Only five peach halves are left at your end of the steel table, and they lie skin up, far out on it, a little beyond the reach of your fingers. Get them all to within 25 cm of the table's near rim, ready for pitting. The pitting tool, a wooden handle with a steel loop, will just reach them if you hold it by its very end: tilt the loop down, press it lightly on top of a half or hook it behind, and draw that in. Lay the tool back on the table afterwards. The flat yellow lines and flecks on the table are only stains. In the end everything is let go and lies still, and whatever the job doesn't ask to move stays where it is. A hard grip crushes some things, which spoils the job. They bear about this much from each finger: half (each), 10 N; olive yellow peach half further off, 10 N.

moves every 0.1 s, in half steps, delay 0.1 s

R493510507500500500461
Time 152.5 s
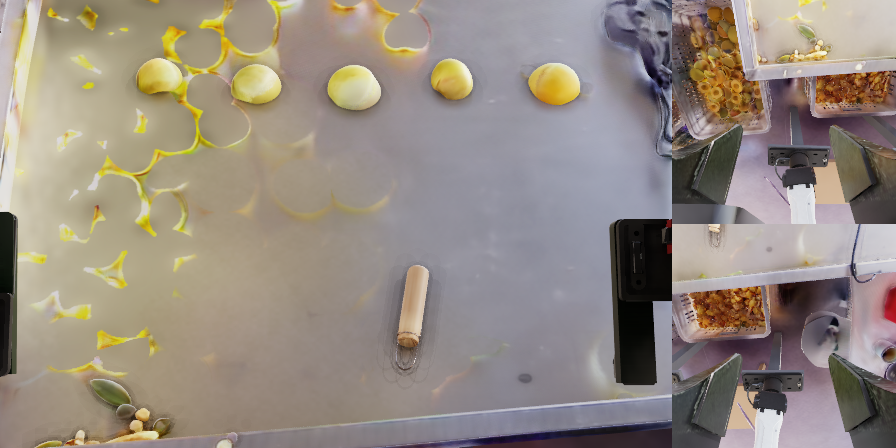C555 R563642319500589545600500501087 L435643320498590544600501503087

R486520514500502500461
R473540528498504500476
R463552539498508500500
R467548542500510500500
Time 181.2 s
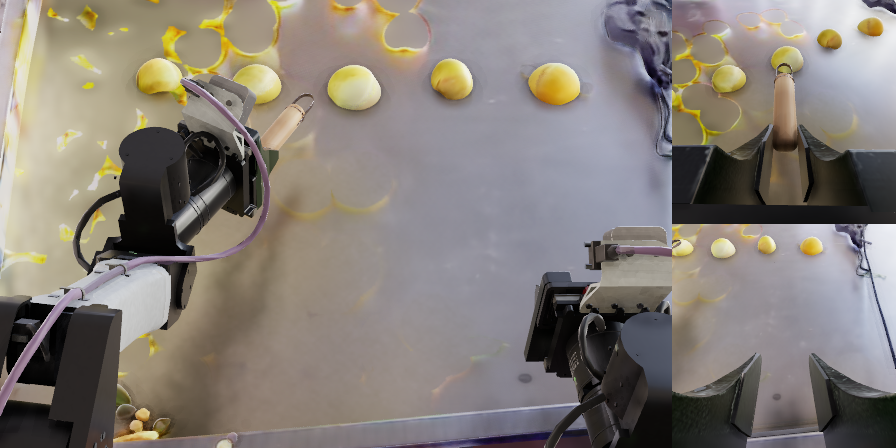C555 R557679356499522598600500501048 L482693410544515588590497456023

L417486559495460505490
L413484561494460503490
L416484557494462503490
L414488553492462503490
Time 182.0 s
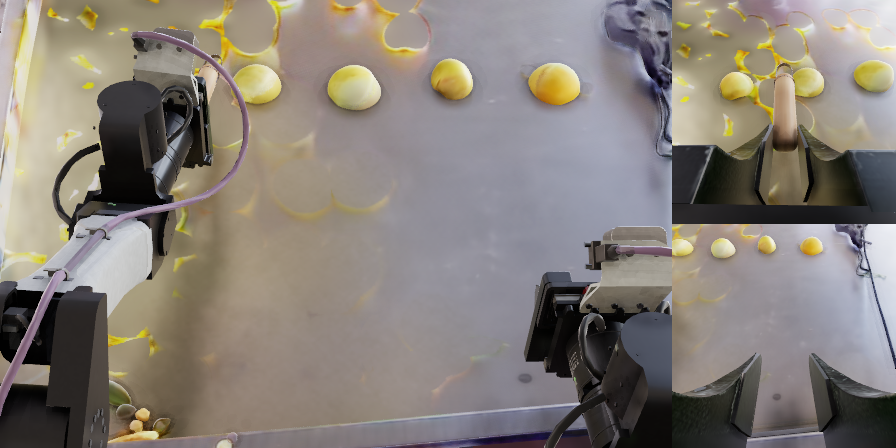C555 R557679356499522598600500501048 L462693425514521597599499486023

L456486518498484502490
L461482513500488500490
L461478513500490500490
L462476515502490500490
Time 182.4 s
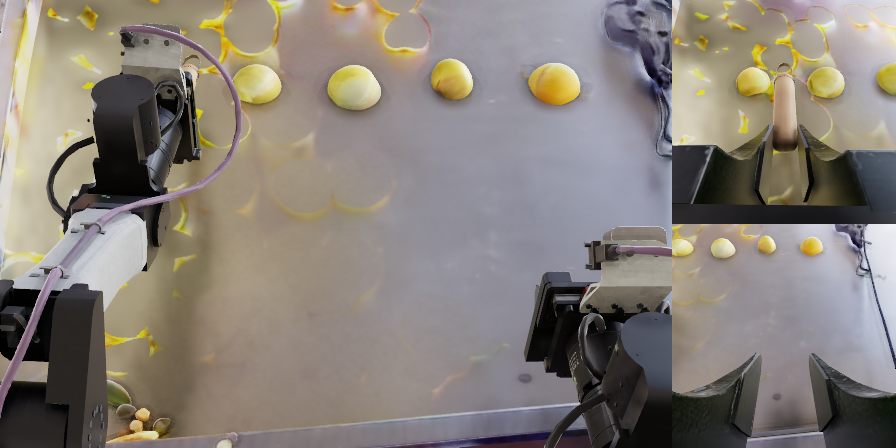C555 R557679356499522598600500501048 L457695426507523597600500493023

L464474515502490502490
L466476514502490502490
L467478512502492502490
L469478512502492500490
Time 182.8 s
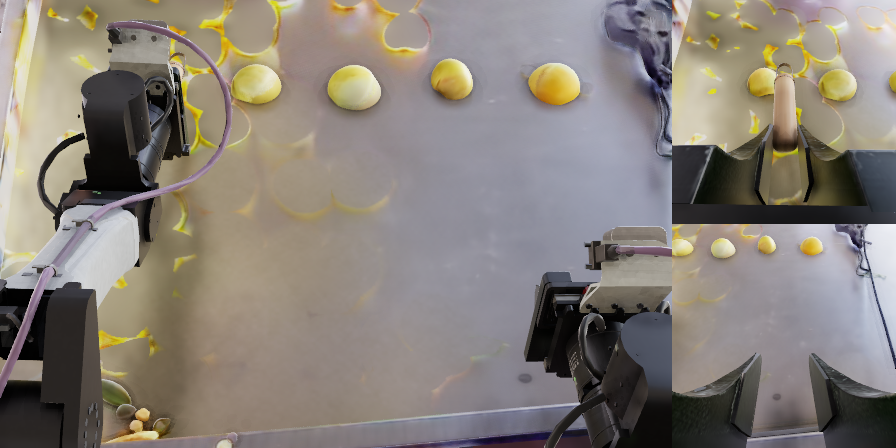C555 R557679356499522598600500501048 L454694427504524597600500496023

L473476511502494500490
L479474511
L485474510
L487474510
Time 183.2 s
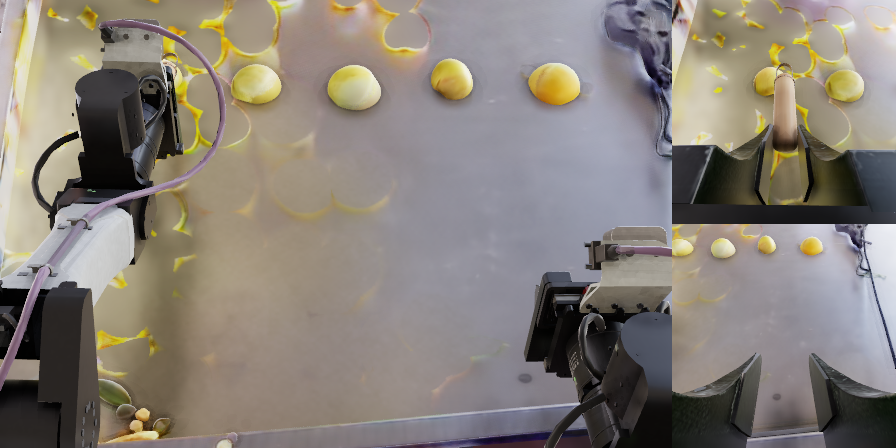C555 R557679356499522598600500501048 L452695428503524597600500497023

L487474510
L487474510
L489478507
L490488503
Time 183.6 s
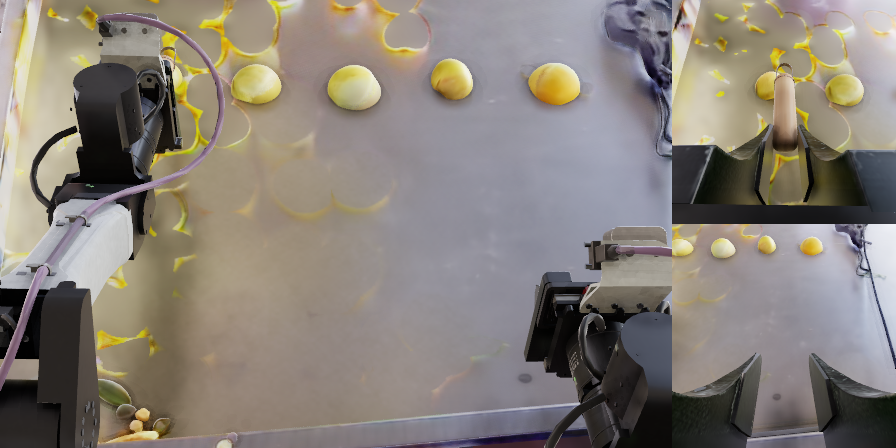C555 R557679356499522598600500501048 L451692429502523597600500498023

L494496501
hold
hold
L502496500
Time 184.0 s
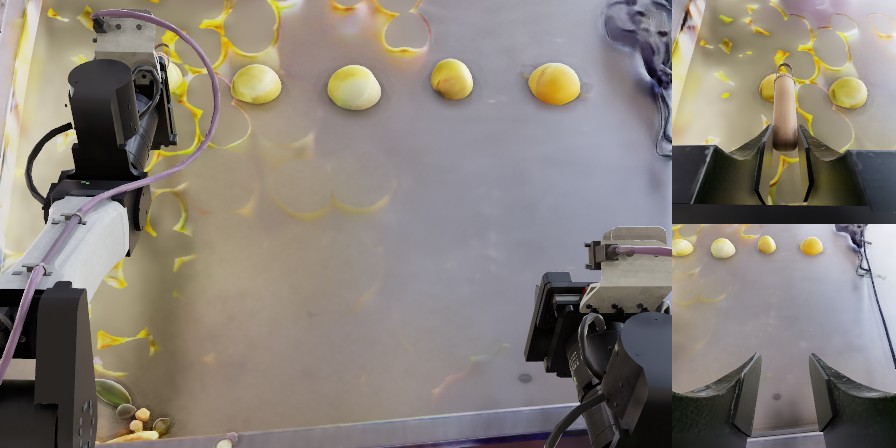C555 R557679356499522598600500501048 L450692429501523597600500499023

L502496500
L502496500
hold
L502496500
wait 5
L496498529502500500490
L487498556504498501490
L481504571
L475530560496496501490
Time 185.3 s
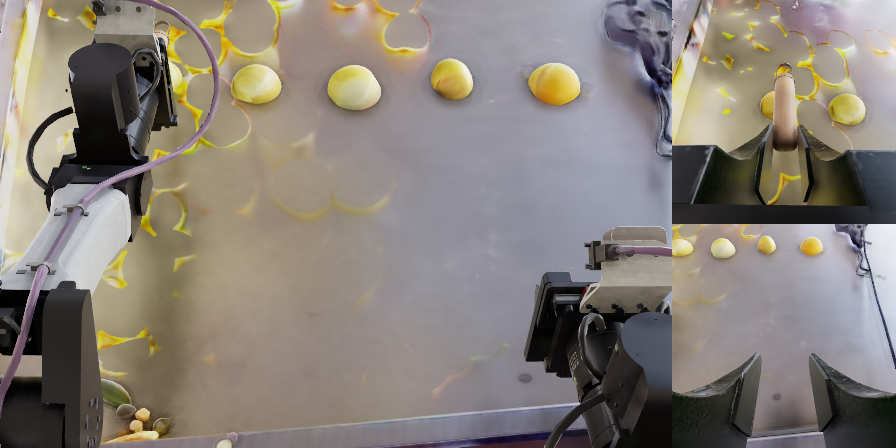C555 R557679356499522598600500501048 L450686437501516599600500499023

L474556534488496500490
L478566515482496500490
L485574496476498501490
L492570487474498499490
